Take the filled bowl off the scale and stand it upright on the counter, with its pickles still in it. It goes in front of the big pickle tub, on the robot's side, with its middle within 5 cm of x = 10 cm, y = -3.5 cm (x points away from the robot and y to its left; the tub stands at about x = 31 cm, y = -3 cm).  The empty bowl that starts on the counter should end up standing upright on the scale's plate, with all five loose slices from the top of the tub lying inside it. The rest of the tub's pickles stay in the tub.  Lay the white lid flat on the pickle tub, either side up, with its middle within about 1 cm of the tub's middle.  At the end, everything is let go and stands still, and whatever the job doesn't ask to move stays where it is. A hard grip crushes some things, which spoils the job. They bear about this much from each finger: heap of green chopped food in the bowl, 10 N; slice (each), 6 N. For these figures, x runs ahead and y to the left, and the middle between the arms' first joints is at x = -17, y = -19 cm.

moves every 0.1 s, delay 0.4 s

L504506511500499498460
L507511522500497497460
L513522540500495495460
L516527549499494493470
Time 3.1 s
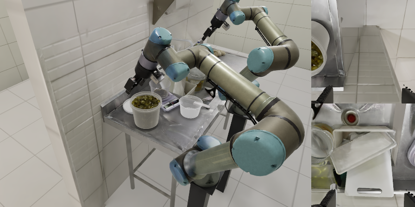C536 R583634627462588528443502418088 L472636464460588526443499418088

L520532558499493492486
L520532559499492491494
L521532560500492492500
L520533560500492491500
L520532560500493492500
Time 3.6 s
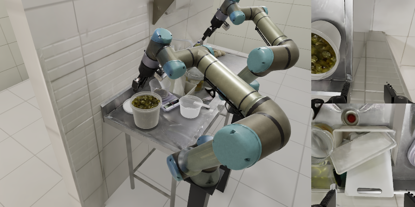C536 R583634627462588528443502418088 L478645482466591523450503414041

L520533561500492491500
L521531561500492492500
L521531561500492491500
L521531561500493492500
L521532561500493491500
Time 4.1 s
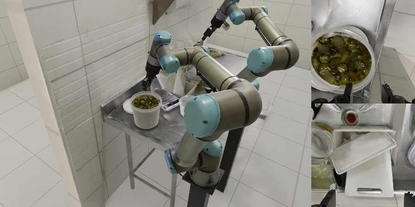C536 R583634627462588528443502418088 L487660510476595519462509408041

L521532561500492492500
L520532560499492491500
L521532561499492492500
L521532561500493491500
L520531558500493492500
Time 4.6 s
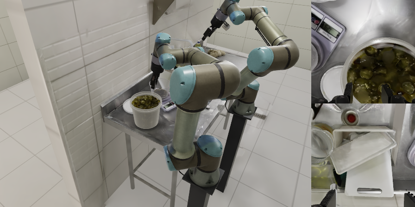C536 R583634627462588528443502418088 L497674538487598517475514404041

L519529555500493492500
L515522542500495494500
L511516531500496496500
L505508515
L502504507
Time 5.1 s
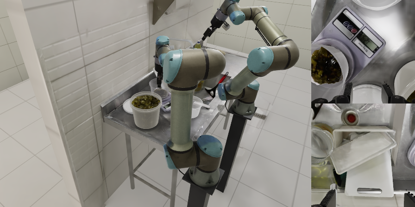C536 R583634627462588528443502418088 L506689565498599515489515402041

hold
hold
L493512502
L486524503
L486537504
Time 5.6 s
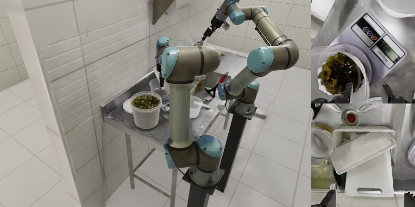C536 R583634627462588528443502418088 L509693572501599515493515401041

L492540504
L497535504
L498527503
L500514501500500500460
L500506500500500500460
L500501499500500500461
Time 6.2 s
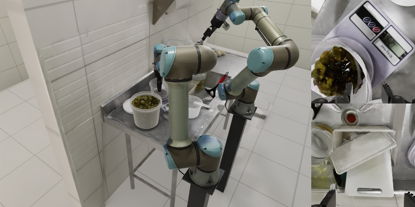C536 R583634627462588528443502418088 L505707575501599516493516402041

L500500500500500500477
L500500500500500500493
hold
hold
hold
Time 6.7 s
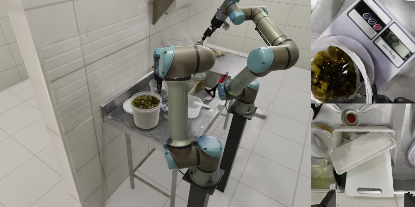C536 R583634627462588528443502418088 L505710575501599516493516402004

L502489495
L503478491
L512471479
L519473469
L527473457
L528472452
L529477447
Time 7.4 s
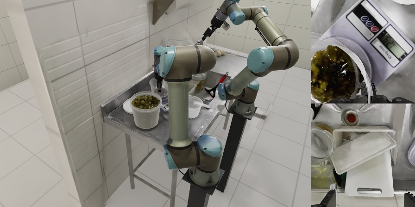C536 R583634627462588528443502418088 L506704572501599515493515401004

L529483445
L528491443
L527495442
L525499441
L524499440
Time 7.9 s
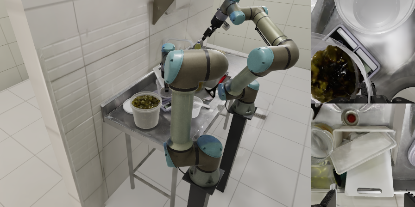C536 R583634627462588528443502418088 L519694549501599515493516401004

L518500439
L513500437
L504501436
L499501436
L493509439
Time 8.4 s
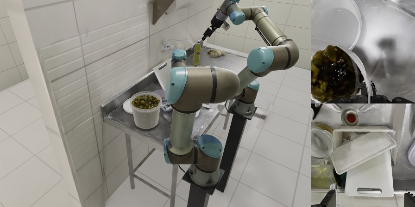C536 R583634627462588528443502418088 L530693522501599516493516401004

L491517442
L490532454
L491542463
L493541476
L495532483
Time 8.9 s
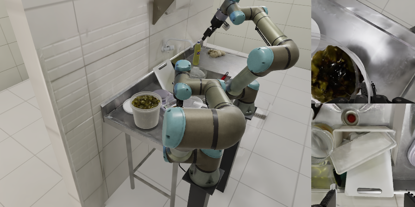C536 R583634627462588528443502418088 L530696493501599516493516401004

L498516493
L499506497
hold
hold
L500509500
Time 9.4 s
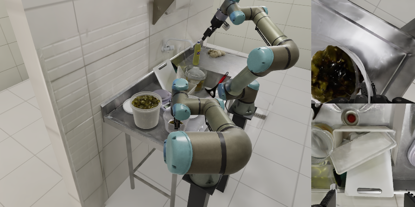C536 R583634627462588528443502418088 L527712481501599516493516401004

L500519500
L500523499
L500519499
L500515500
L500513500
L500508500500500499531
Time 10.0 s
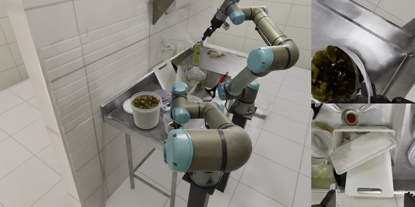C536 R583634627462588528443502418088 L527717482501599516493516402004

L500503499500500499531
L500500499500500500531
L500500500500500500517
hold
hold
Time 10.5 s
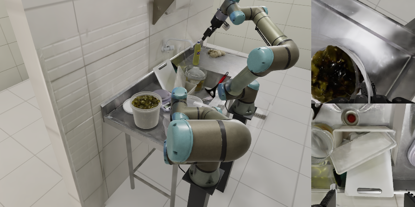C536 R583634627462588528443502418088 L527721482502599516493516402017

hold
hold
hold
hold
L499488498
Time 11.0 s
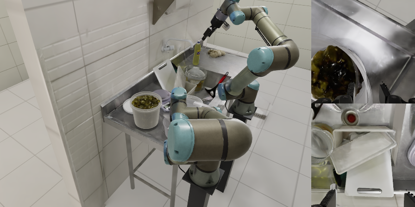C536 R583634627462588528443502418088 L527721482502599516493516402034

L499475496
L503456500
L507447505
L518461529500500500506
L527482548500500500506
L534499562499500500506
L534498562
L533499562
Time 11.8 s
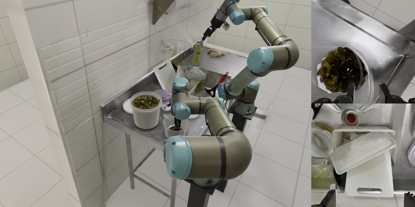C536 R583634627462588528443502418088 L529704484502599516493516402034

L534499562
L532499559
L531499556
L523499542
L517499531
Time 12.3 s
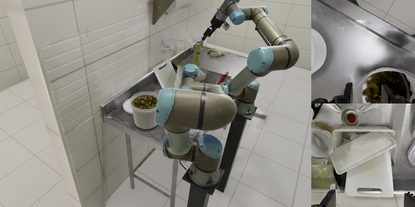C536 R583634627462588528443502418088 L545703512502599516493516401041

L508500514
L503500507
hold
hold
hold
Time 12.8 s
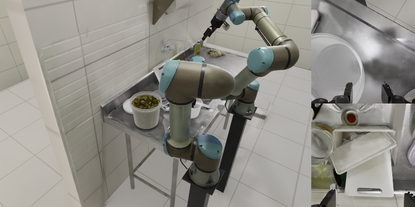C536 R583634627462588528443502418088 L555703530502599515493515401041

L501514502
L501527504
L501540505
L501542506
L500536505
L500527503
L499513501500500501460
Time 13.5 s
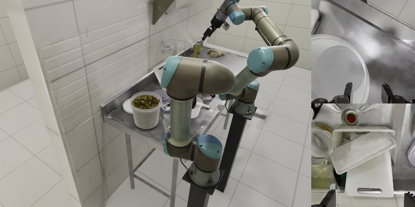C536 R583634627462588528443502418088 L555710532502599516493516402041

L500506500500500501460
L500500500500500500461
L500500499500500500478
L500500499500500500493
hold
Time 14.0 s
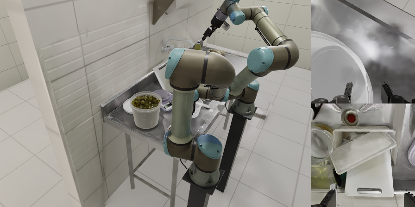C536 R583634627462588528443502418088 L555721534501599516493516402023

hold
hold
L500486500
L500472500
L495457505
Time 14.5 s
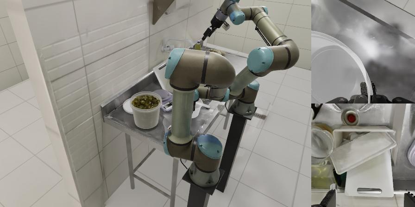C536 R583634627462588528443502418088 L555721533501599516493516402004

L490454509
L472467524
L458484536
L445499545
L443501548
L442502549
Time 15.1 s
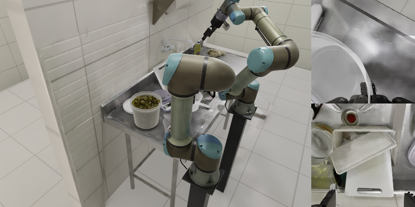C536 R583634627462588528443502418088 L551705537501599516493516402004

L442502549
L443502547
L445502546
L457502535
L469502526
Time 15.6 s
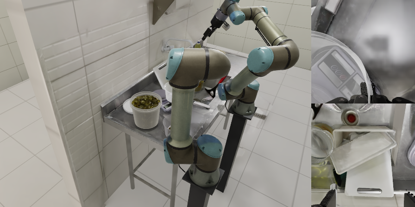C536 R583634627462588528443502418088 L525705558501599516493516402004

L485502512
L494501505
hold
hold
hold
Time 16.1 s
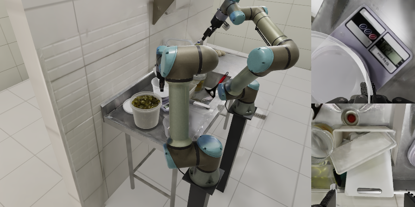C536 R583634627462588528443502418088 L507705574501599516493516402004

hold
L501507501
L502513502
L502516502
L501514501
L500509500500501500531
L500504500500501500531
L500502500500500500531
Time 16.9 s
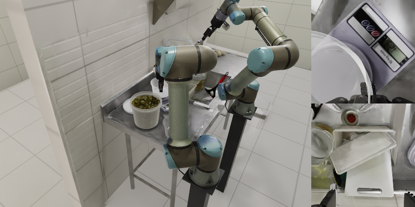C536 R583634627462588528443502418088 L508709574501599516493516402004

L500501500499500500517
hold
hold
hold
hold
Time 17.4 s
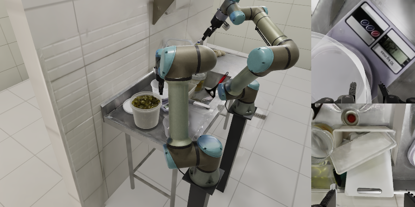C536 R583634627462588528443502418088 L508710574501599516493516402035

L500488498
L500475496
L495454489
L490443483
L477444469498500500500
L468453460496500500500
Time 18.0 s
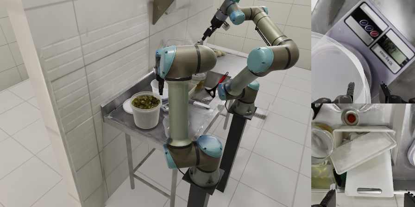C536 R583634627462588528443502418088 L508707573501599515492515401035

L459465451495500500508
L458470450495500500508
L456476447495500500508
L456478447495500501500
L457480448495500501500
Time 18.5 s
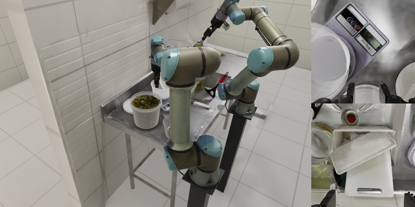C536 R583634627462588528443502418088 L497686559501599510492511401035

L459481451496500501500
L468485462497500500500
L477489472
L489493487
L496496494
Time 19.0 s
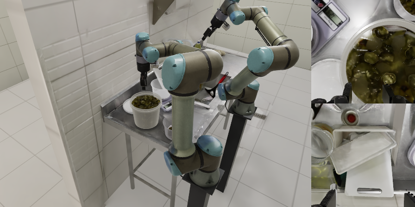C536 R583634627462588528443502418088 L477677535500600502492502400043

L500498500
hold
hold
L503508493499493500491
L506517485499485500491
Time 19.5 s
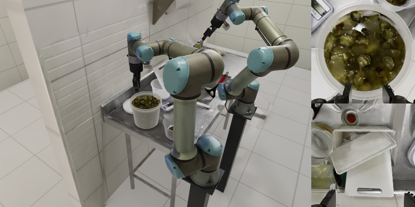C536 R583634627462588528443502418088 L471674528500600501492501400043

L510530475499475500492
L511536470500470501500
L509532473500474501500
L507523479500480500500
L503511490500491500500
L502505496500496500500
hold
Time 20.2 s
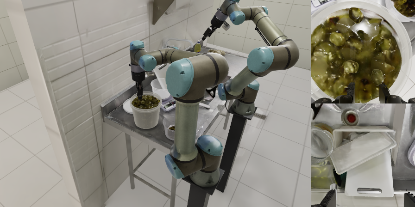C536 R583634627462588528443502418088 L475687518500600500528500404034

hold
hold
hold
L501511499
L501523499
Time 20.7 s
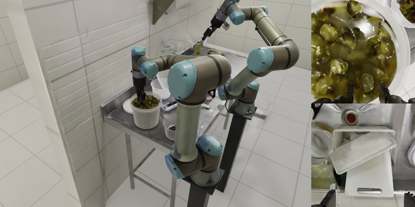C536 R583634627462588528443502418088 L476690515500600500535500406034

L501526499
L501521500
L500511500500500499485
L500506500500500499485
L500501500500500499486
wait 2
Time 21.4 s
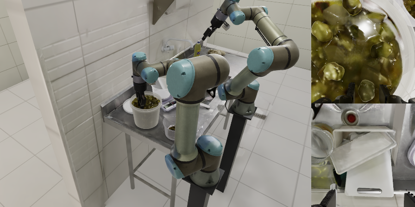C536 R583634627462588528443502418088 L476698515500600500535500406034

hold
L500488500
L500475500
L505466511
L510467522
L520480542500498501500
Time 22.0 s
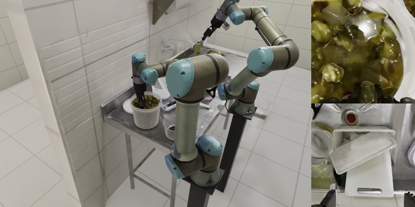C536 R583634627462588528443502418088 L476698515501600500535499406019

L526492555
L531501564500498500500
L531500564500498500500
L532502564
L532502564500498500500
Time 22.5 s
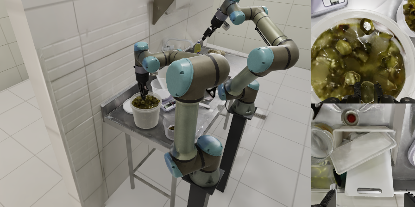C536 R583634627462588528443502418088 L482686528500600500537500407019

L531508563
L531512563500498500500
L531517563500498500500
L530517562500497500500
L528517559
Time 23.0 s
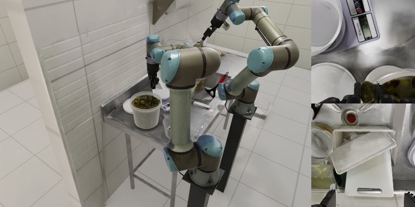C536 R583634627462588528443502418088 L497687558500600500540500408019

L528516557500498500500
L522513543
L516510531
L507505514
L503502506
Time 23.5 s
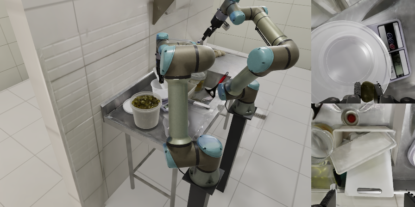C536 R583634627462588528443502418088 L510694586500600500542500409019

hold
hold
hold
hold
L501515501
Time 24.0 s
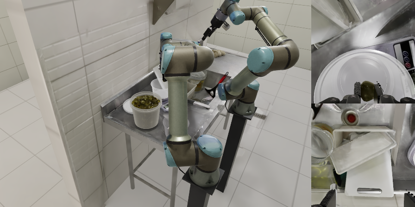C536 R583634627462588528443502418088 L514697594500600500543500410019

L501529502
L501548502
L500555501
L500548500
L500535500
L500518500500499500507
L500509499500499500507
L500501499500500500507
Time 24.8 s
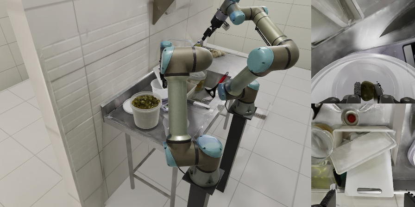C536 R583634627462588528443502418088 L514715594500600500543500410019

hold
hold
hold
L500487500
L500474500
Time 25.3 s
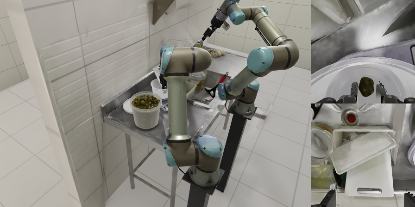C536 R583634627462588528443502418088 L514720594500600500543500410027

L500452500
L499440498
L495440479500502500500
L491451461500505500500
L486467442500507500500
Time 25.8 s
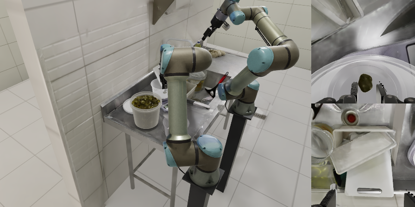C536 R583634627462588528443502418088 L514712594500600500543500410027

L485477436500508500500
L484483432500508500500
L485483433501508500500
L484487432501508500511
L484492431500508500511
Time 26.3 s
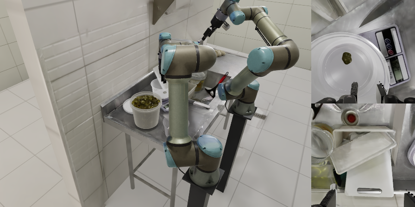C536 R583634627462588528443502418088 L510692576500600500536499407027

L485500434500508500511
L486506438500507500500
L489507453501505500500
L492505466500504500500
L497502484
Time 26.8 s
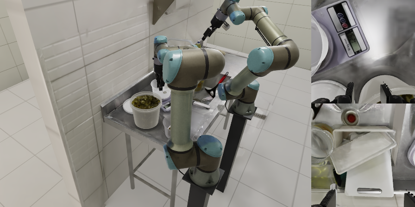C536 R583634627462588528443502418088 L503687544500600499524499403038

L499501493
hold
hold
L500512500
L500523499
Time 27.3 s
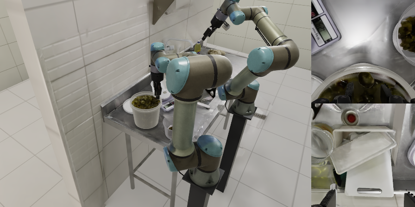C536 R583634627462588528443502418088 L500689530500600500518500402038

L500526500
L500521500
L500511500500499500485
L500506500500499500485
L500501500500500500485
hold
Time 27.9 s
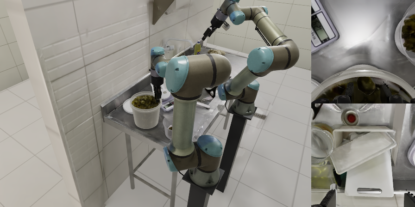C536 R583634627462588528443502418088 L500697530500600500518500402038

hold
hold
L500488500
L500474500
L500465514501502500500
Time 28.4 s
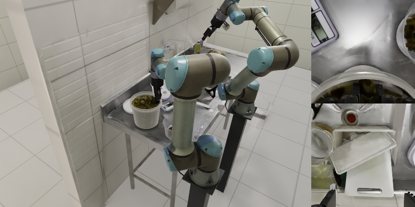C536 R583634627462588528443502418088 L500698530500600500519500402023

L500467527501504500500
L502481551500508500500
L503493564500510500500
L503506573500512500500
L503511572500513500500
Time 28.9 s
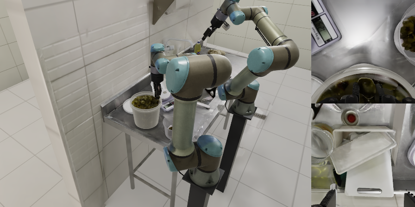C536 R583634627462588528443502418088 L500688534500600500517500401023

L503516571500513500500
L503518570500512500500
L503518567500511500500
L503518565500511500500
L503514550500509500500
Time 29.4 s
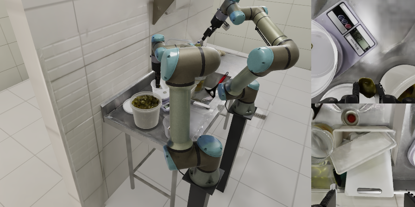C536 R583634627462588528443502418088 L501689565500600500498500400023

L502510537500507500500
L501504517500503500500
L501502507
hold
hold
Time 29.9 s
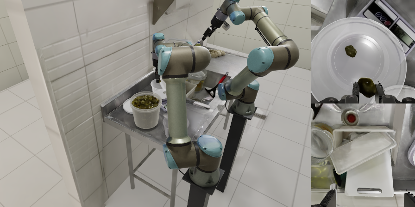C536 R583634627462588528443502418088 L502696591500600500484500401023

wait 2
L500513501
L500528501
L500547501
L500555500
L500548500
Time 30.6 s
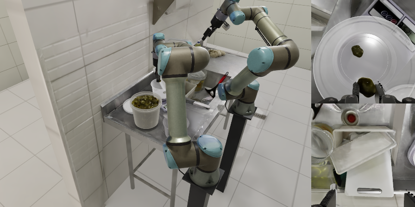C536 R583634627462588528443502418088 L502698593500600501483501402023

L500536499
L500519500499500500507
L500509499499500500507
L500502500499500500507
hold
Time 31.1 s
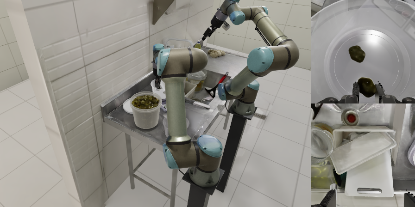C536 R583634627462588528443502418088 L502717593500600501483501402023

hold
hold
hold
hold
hold
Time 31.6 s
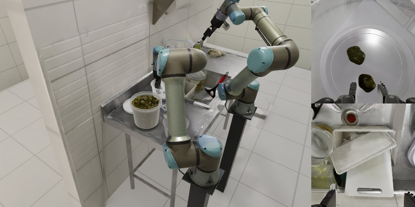C536 R583634627462588528443502418088 L502719593500600500483500402030

L500488500
L500475500
L500452499
L500439498
L497439479501505500500
L494449461501511500500
L490464442501516500500
L490473436500517500500
